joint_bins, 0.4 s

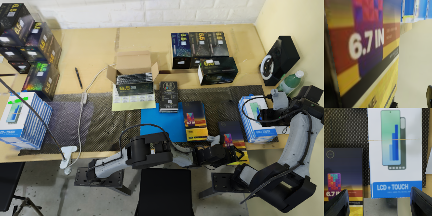R joints -32 69 66 -68 -15 -36, 233 -395 189, 40 5 -92, 12 -99 0, 64. L joints -80 136 77 33 -1 -88, 111 -297 19, 18 -88 -43, 4 -43 90, 97. Camera -125 24 917, 47 1 -88, 4 -100 0

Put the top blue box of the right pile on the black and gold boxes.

128 128 128 128 128 128 0 127 124 126 126 128 127 94
